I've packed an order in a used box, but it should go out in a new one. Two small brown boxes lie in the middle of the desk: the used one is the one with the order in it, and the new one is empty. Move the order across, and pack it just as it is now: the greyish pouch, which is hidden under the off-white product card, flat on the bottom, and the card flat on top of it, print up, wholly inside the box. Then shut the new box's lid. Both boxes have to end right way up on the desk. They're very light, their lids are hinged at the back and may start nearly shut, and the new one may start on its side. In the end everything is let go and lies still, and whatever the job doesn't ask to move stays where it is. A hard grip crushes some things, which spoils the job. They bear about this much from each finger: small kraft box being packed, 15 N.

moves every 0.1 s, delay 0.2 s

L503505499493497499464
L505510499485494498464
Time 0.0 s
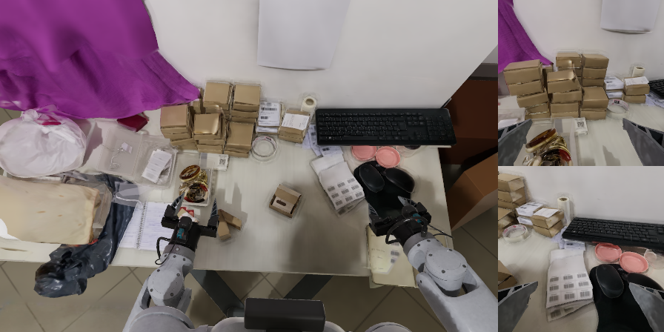C567 R592747332481555581597499523082e627685210 L470750335519527594598499481083e434722201

L509506501484494497478
L509504501485494497495
L509505501485494497500
L509505502485494497500
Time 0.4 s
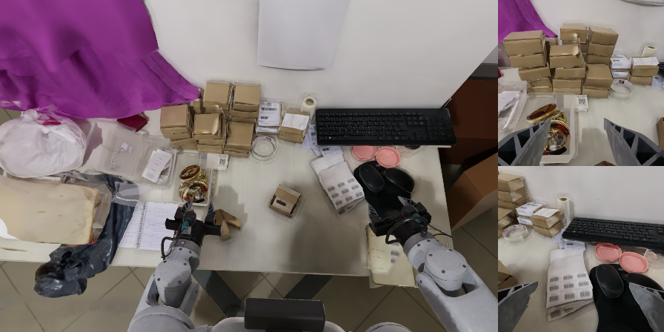C567 R592747332481555581597499523082e627685210 L472756334512548587599494489048e439727204

L509505503485493497500
L509504503485493497500
L510505502484493496500e480516549
L506508499483495499500e468511556
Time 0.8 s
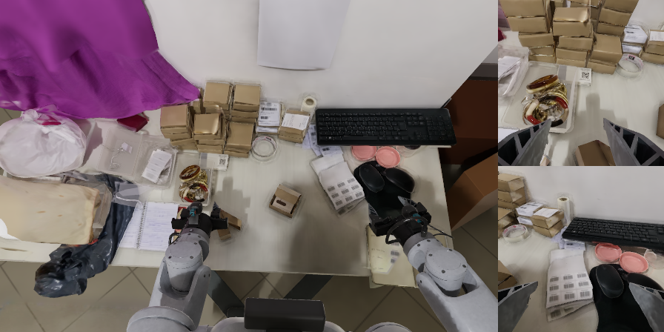C567 R592747332481555581597499523082e627685210 L474760333506567574600490501047e450737213

L506509497481495500500e486512556
L506509497480494500500e400463600
L508507495480494499500e369417627
L491514487476493506500e390401621
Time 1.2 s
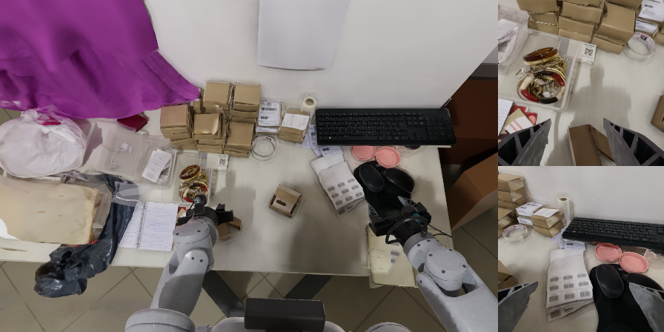C567 R592747332481555581597499523082e627685210 L479763332505581558598485512047e441739233

L476518482474489509500e434407595
L475513485476488507500e468427567
L485505490482490504500e488452544
L495501496489494502500
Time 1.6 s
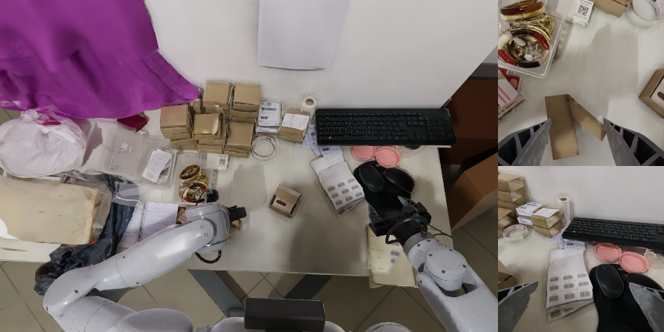C567 R592747332481555581597499523082e627685210 L484768325504595531597489522047e413717268

L502502494491497500500
L502501496494498500500e501487513
L502501497496498500500e501486512
L501501497495498500500
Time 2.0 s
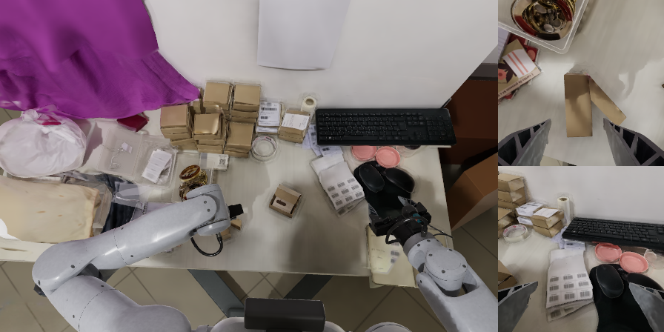C567 R592747332481555581597499523082e627685210 L483769321500599513595496532047e411705279

L501502495494497500500
L502502495493497500500
L503502494493498499500e502489511
L502501498496498500500e500485510
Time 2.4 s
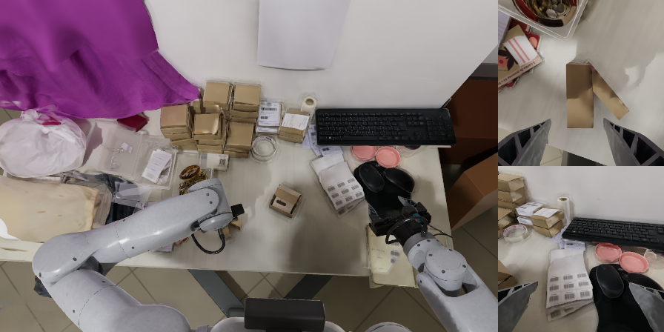C567 R592747332481555581597499523082e627685210 L483770319500600505594498535047e412702283

L498500502
hold
hold
hold
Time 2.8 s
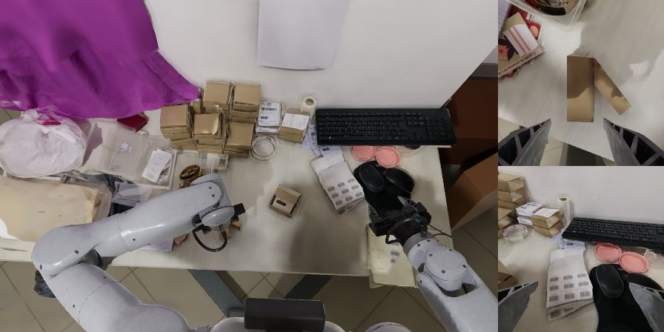C567 R592747332481555581597499523082e627685210 L484770318500600500593500537047e413699285

L501508501500501500500
L502515501500502500500
L502514499
L501512498e500492505
L501512498e500489506
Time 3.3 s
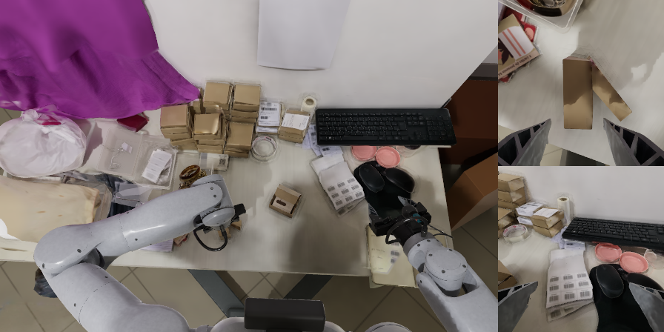C567 R592747332481555581597499523082e627685210 L484773319500600501593500536047e413699286

L498509501
L499505501
L500505500
L500507500e500493504
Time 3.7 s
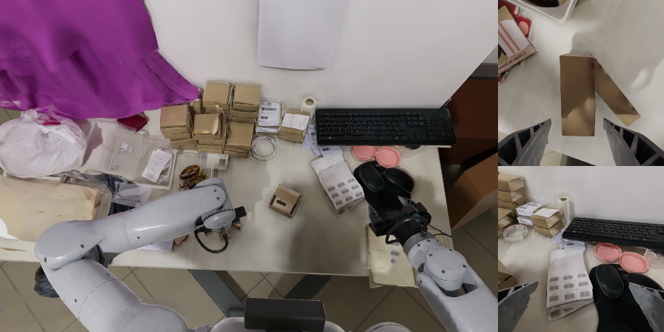C567 R592747332481555581597499523082e627685210 L484778318500600500593500536047e414698287

L500508499e501492505
L499507501
L500505500
L500502500500501500495
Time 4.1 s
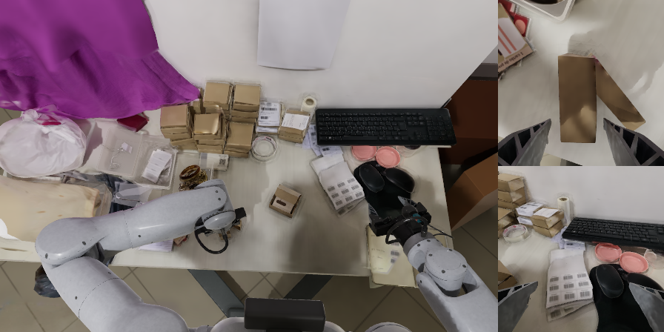C567 R592747332481555581597499523082e627685210 L484780318500600500593500536047e414696289

L500501499500501500495
L500501499500500500494
L501501499500500500494
L501501499500500500494
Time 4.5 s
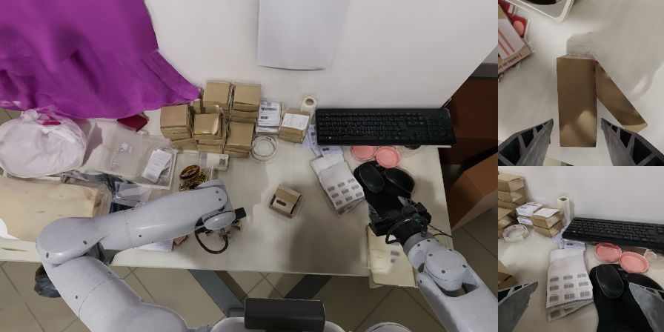C567 R592747332481555581597499523082e627685210 L484781319500600500594500535042e414696289

L500501499500500500494
L500500499500500500494
L500500499500500500494
L500500499500500500494
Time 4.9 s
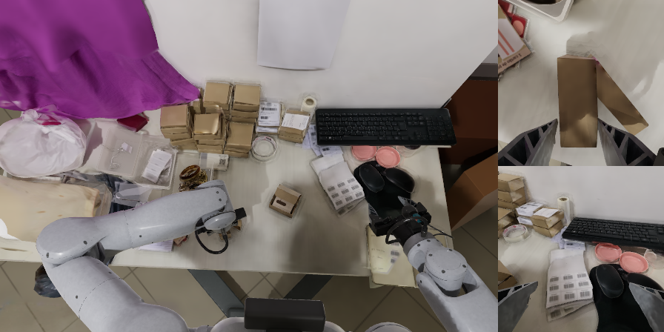C567 R592747332481555581597499523082e627685210 L484781319500600500594500535034e414696289

L500500500500500500494
L500500500500500500495
L500500500500500500495
L500500500500500500507
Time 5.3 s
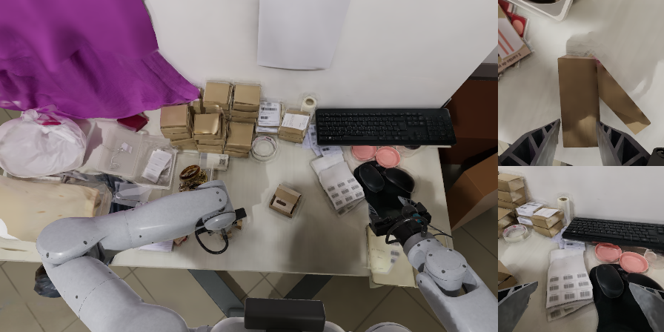C567 R592747332481555581597499523082e627685210 L484781318500600500594500535031e414696289

hold
hold
hold
L502496501501501497500
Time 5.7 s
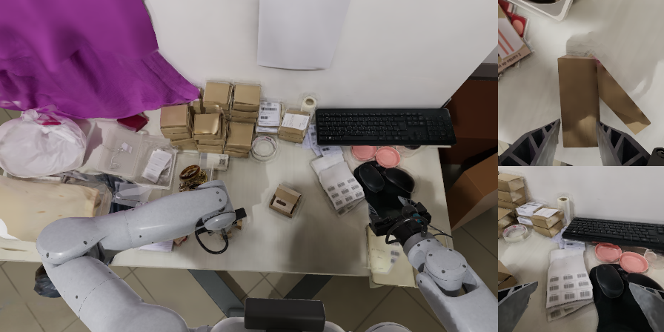C567 R592747332481555581597499523082e627685210 L484781318500600500594500535031e414696288

L503492502502503494500
L505492506504504489500
L508495508505505485500
L506498507505506484500
L505500507505506484500
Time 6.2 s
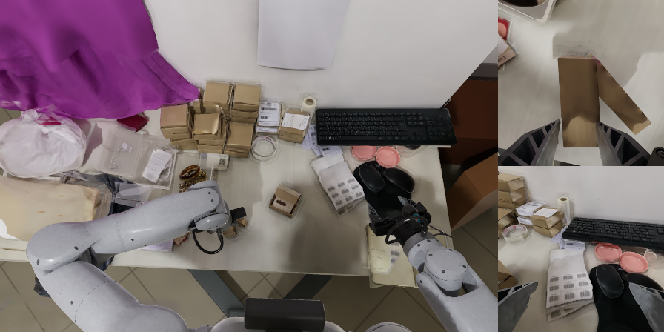C567 R592747332481555581597499523082e627685210 L487779320513599504595487530031e410695285

L503501507505505484500
L501503508504505484500
L499504508503505484500
L499505509503505484500
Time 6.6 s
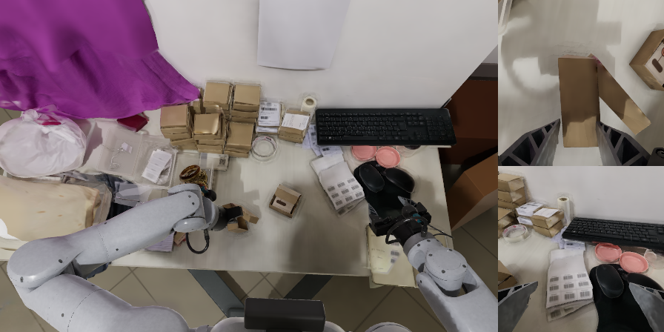C567 R592747332481555581597499523082e627685210 L491778322538592508590461518031e405693277

R486504497499500500460 L498506509503505484500
R472509494498499500460 L498507508502505485500
R472506494499498500460 L497506506501502491500
R473506494499498500460 L499505507501503490500
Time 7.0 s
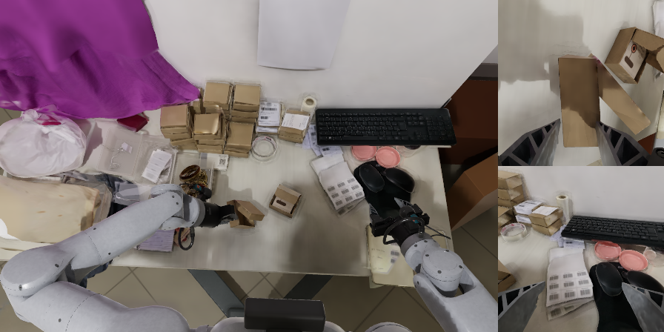C567 R589749332482556581597499522059e628685212 L493780325561579507579439508031e403693273

R468509493499498500472 L502504507501505486500
R473507494499498500489 L498507507500503491500
R472507494498498500500 L499507506500503490500
R468508494498498500500 L502505507501505486500
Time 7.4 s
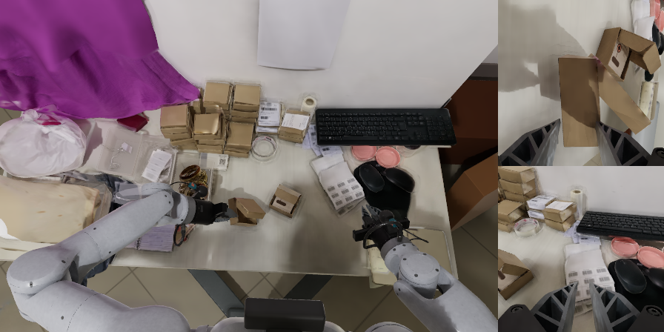C567 R579752329481557580597499524010e631684218 L493782327573568504568427503031e404696274

R472506494498497500500 L498507506500503491500
R472506494498497500500 L499508504499501497500
R468508493 L500507502
R471507493499497499500 L501505501
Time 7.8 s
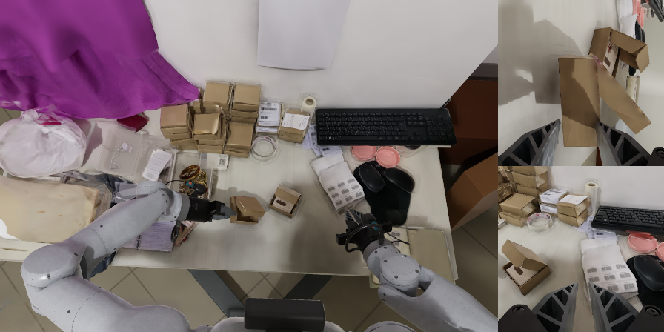C567 R569755328481559578597500524009e633681232 L493783329582557500557418500031e407700276

R469509491497495498500 L501502500500500499514
R466511491497497499500 L500501500500500499512
R470509491498496500500 L499501500500500500507
R469510489498496500500 L497503501
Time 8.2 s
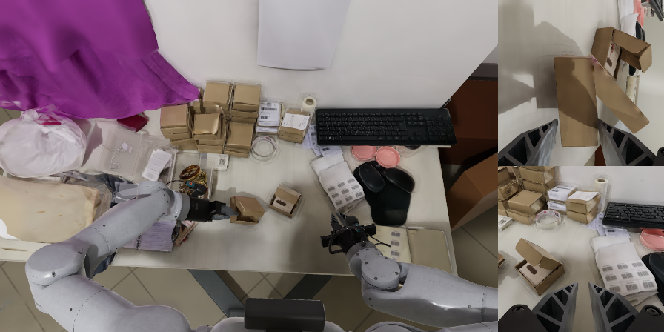C567 R559758327482561577597499524009e633675255 L493785329583556499556417500038e408702277

R468511490498498499500 L495505501
R471509491498497500500 L495505501
R471510491497497500500 L494504500
R470511492497498499500 L492503499
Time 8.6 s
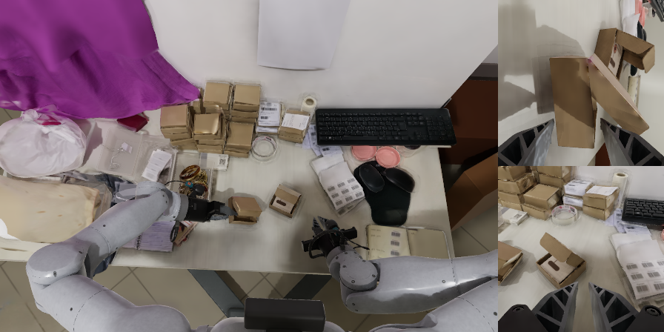C567 R547761324480562576596499527009e625677275 L492786330583556499556417499042e408702277

R473508493 L493503500
R473509492 L491502500
R469511492498499500500 L490502500
R472509492498498500500 L491502500
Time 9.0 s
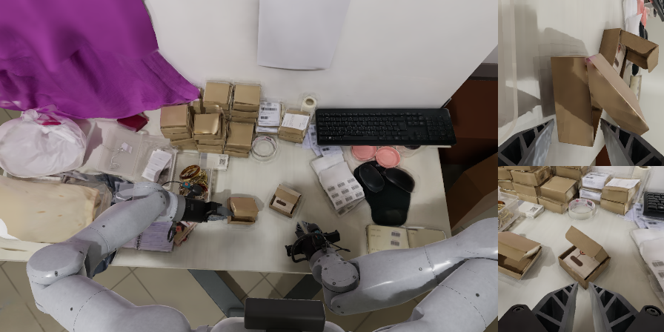C567 R538764322479564574596499528009e617682286 L489787329583556499556417499042e408702277

R473509494498498500500 L490501500e498493502
R469512495 L488500500e497492501
R474509496 L489499503
R473511496 L489499503
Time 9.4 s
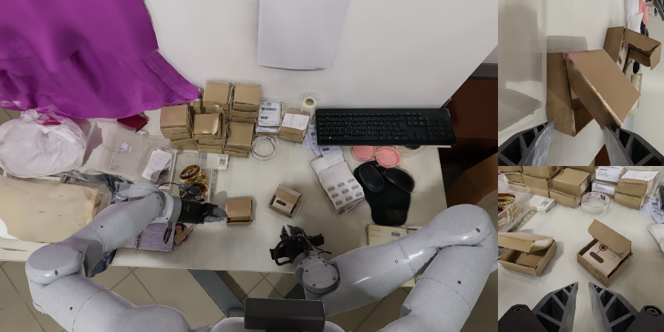C567 R527768320479566572596499529009e607689294 L486788329583555499555417500042e408701277

R470514498499499500500 L487499501
R475510498 L489499502
R477511500 L492496502503495500495
R477513502 L494494501505492500495
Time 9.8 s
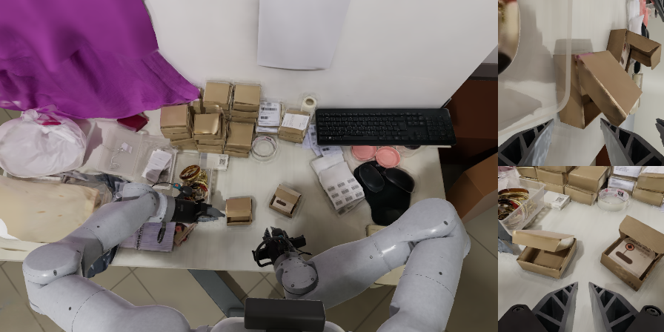C567 R516772319477566571595500530009e597696300 L482788329583556499556417500042e407700276

R476512501 L493495497505493501494
R486507500 L497496498503496500494
R489506501 L498497500502497500494
R489507502 L499498501502496500494
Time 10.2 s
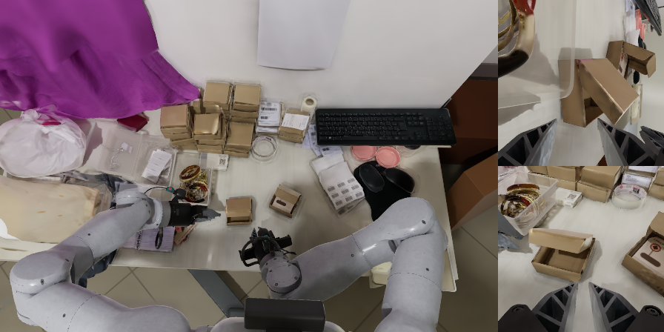C567 R508776320477566571595500531009e589701301 L480786329582556509556417500035e403697272

R489507501 L499497500502496500494
R491506500 L499498499502497500494
R492505500 L499498500502498500494
R493504500 L499499500502498500494
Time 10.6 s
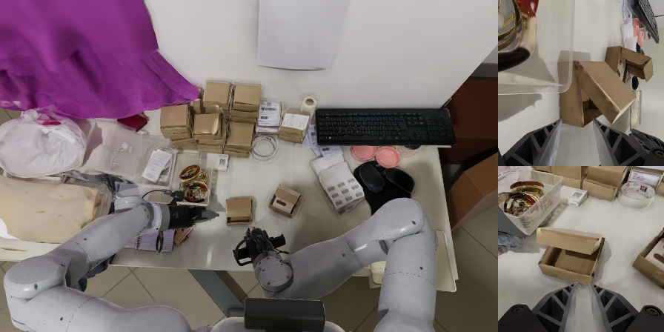C567 R504779321477566571595500531009e585703302 L480785329582555515556417500027e402696269

R494503500 L500498501501498500494
R494503501 L500499500501498500494
R494503501 L499498501502498500494
R495503500 L499499500501499500494
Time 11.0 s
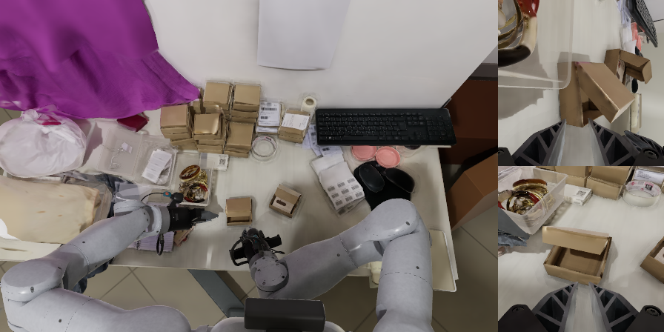C567 R502780321477567571595500531009e583705302 L480785329581555518556417500019e401695268

R497502500 L499499501500499500494
L500499501500500500495
L500499500500500500495
hold
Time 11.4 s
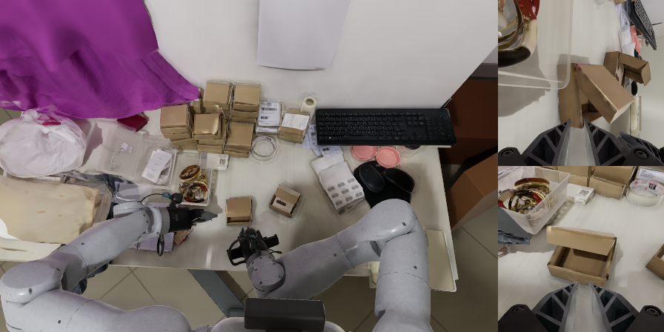C567 R500781322477566571595500531009e582705302 L479785329581555520556417500011e401695267

hold
hold
hold
R501505507500498500500 L506501501500499500500
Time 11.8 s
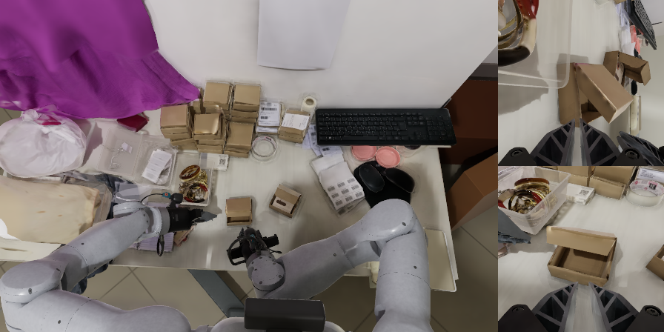C567 R500781322477567571595500531009e582705302 L479785329581555520556417500004e401695267

R502510514500495500500 L512501502500497500500
R505512517 L516501500500497499500
R503511515 L517502499500498499500
R499511512 L515503500
R496511511 L514502500
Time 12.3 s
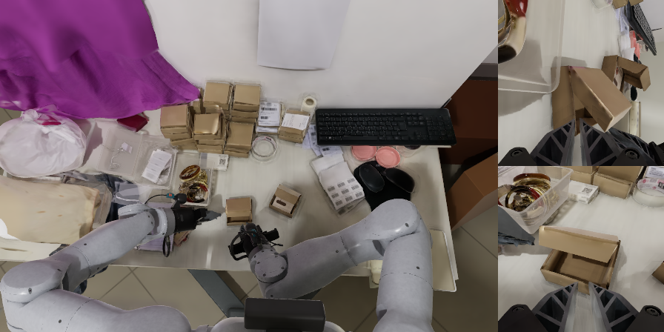C567 R500785326474567570594500535009e583705302 L483785330580555524556417502004e401696268

R496510511 L513502501
R496510511 L513503500
R498506507 L510494504501499501500
R500502502 L506485508501499503500
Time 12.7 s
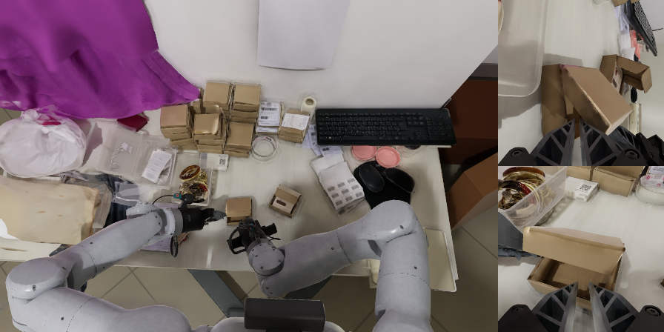C567 R499789331474567570594500535009e582706302 L488786330580555524556417502004e402697269

L504480513502498503500
L503481517502498503500
L504484518502498504500
L504485520503498504500
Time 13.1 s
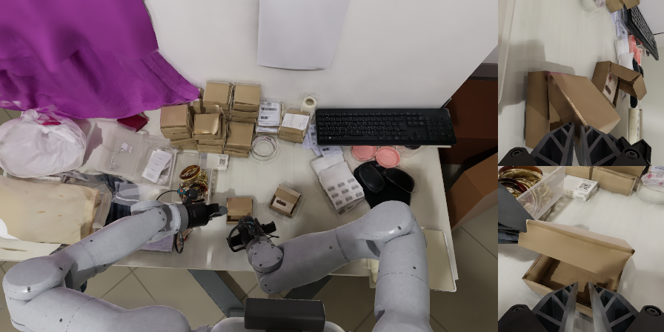C567 R499790332474567570594500535009e581707301 L490782334577558527559419503004e402696269

L503488521503498503500
L502491522502498504500
L501495523502498504500
L501497524503498504500e505508507
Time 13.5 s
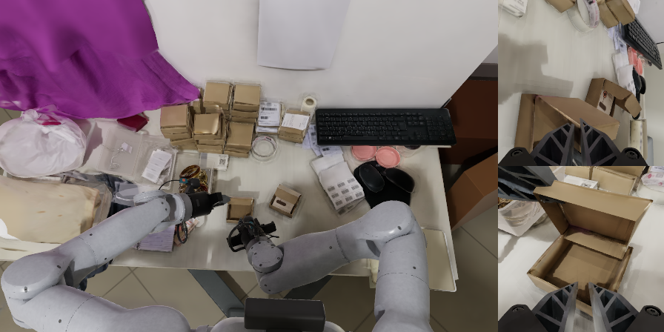C567 R499790332474567570594500535009e581707301 L491777341573561531564423503004e402695271

L500502523503497504500e507510507
L500506521502497504500
R503492492 L499502497503503508500
R506483485 L499493476504508512500
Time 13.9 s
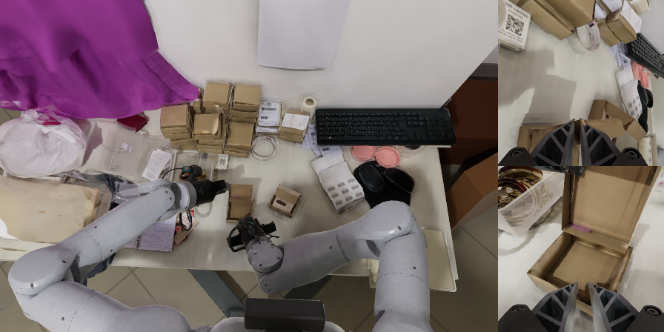C567 R499790332474567570594500535009e582706301 L491777351567564536568427503004e404697273

R504486488 L500492477503506508500
R507487492499503500540 L497493485503507509540
R513484492499506500540 L492495487504509514540
R515485496497511501540 L492492488505511514540
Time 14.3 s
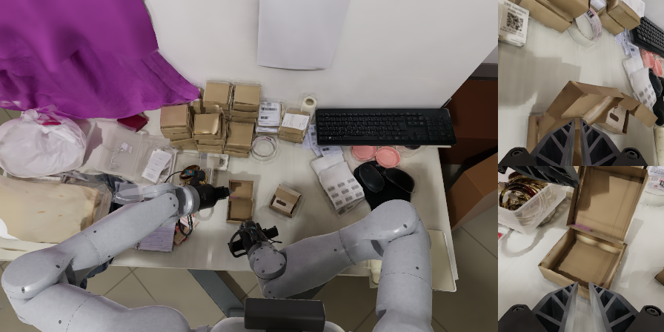C567 R501785327475567570594500534016e583705302 L490776344561572534578437493010e402694272

R519490502496516501540 L491492488505511514524
R519492505496518501529 L488492489505510515512
R519493504496517500513 L489492489505511515500
R519493505496517500500e497495504 L490492489505511514500
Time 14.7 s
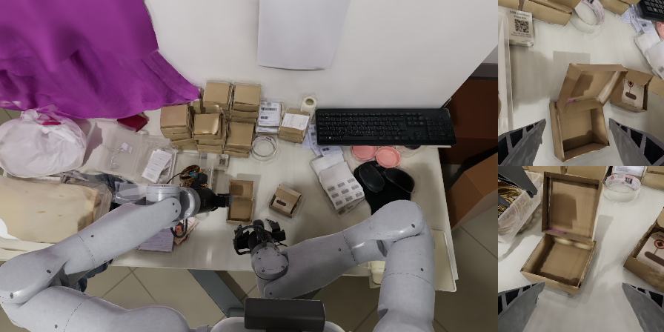C567 R508780326488570570599501516075e585705301 L486773340549581532587456477058e401691270

R519493505496517501500e496492505 L490492489505511514500
R516492508497517501500 L489492489505511515500
R515493509497517501500 L490492489505510515500
R513491516499515499500e483468515 L491493490505510513500e499500496
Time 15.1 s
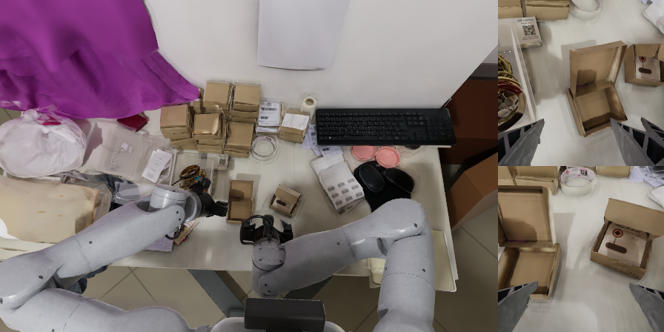C567 R517779327505575566599502490082e584702302 L481771335536588532589478461060e400688269

R513493518499512499500e490477509 L493494491504509511500e499501496
R511494516500510500500 L494496492503506509500
R507496510500506500500 L498498495501503504500
R505499508499505500500 L499500498
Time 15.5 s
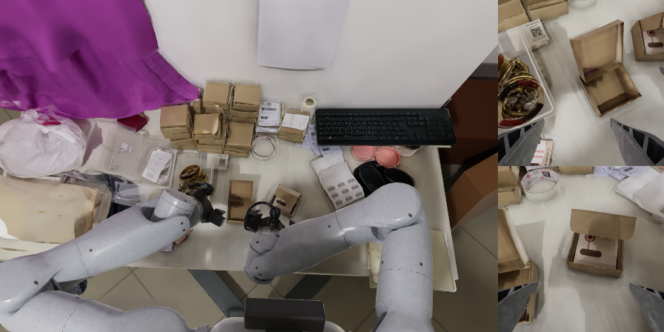C567 R523777331518578560595501470082e579693307 L477768332523591534586498448060e399687268

R505499509499506500500e492485505
R506499509499506500500e490482506
R503496511501504499500
R503498508501504500500
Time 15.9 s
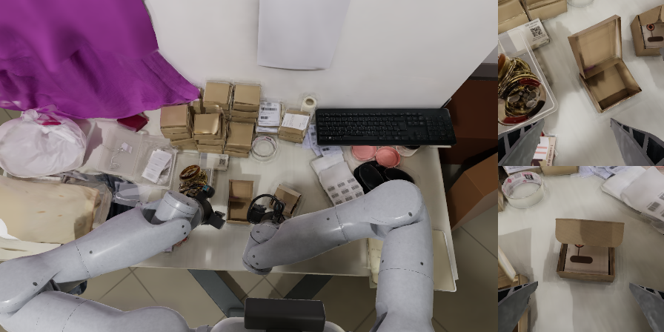C567 R525777333523579556592500461082e579690308 L476767331522591534585499447060e399687268

R503499506500504500500
R504499506499504500500e493487503
R504500505499504500500e491484504
R501496507
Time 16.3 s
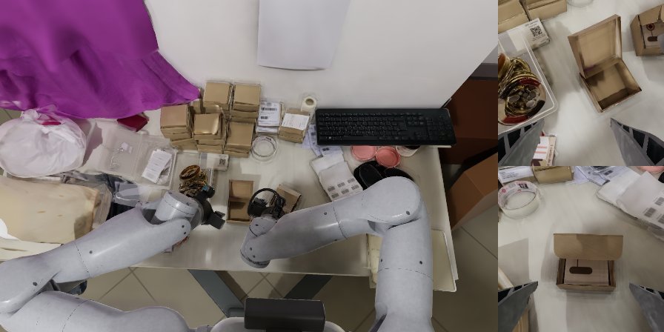C567 R526777336527579555590500456082e577688309 L476768331522591534585499447060e399687268

R500498504
hold
hold
hold
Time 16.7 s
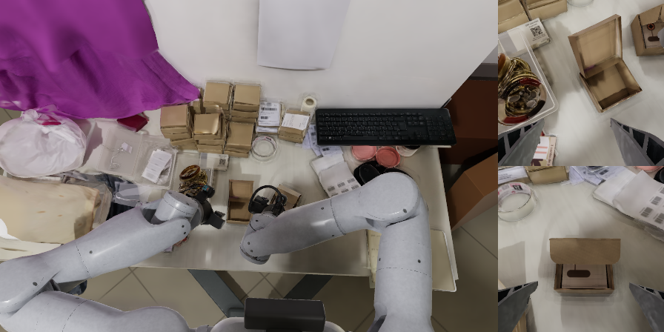C567 R527777337528579554589500454082e575684310 L476768331522591534585500447060e399687268

hold
R503500505
R505500510501500499500
R508501513502500499500
R507501513503500499500e497492501
R508502513503500499500e495491502
R506500514503500499500
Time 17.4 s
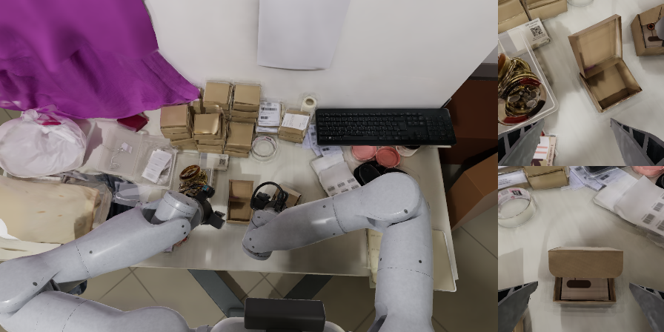C567 R529777341528578555589500454082e576684310 L476768331522591534585500447060e399687268

R505501510
R504501508501500499500
R504502507
R504502506502500499500
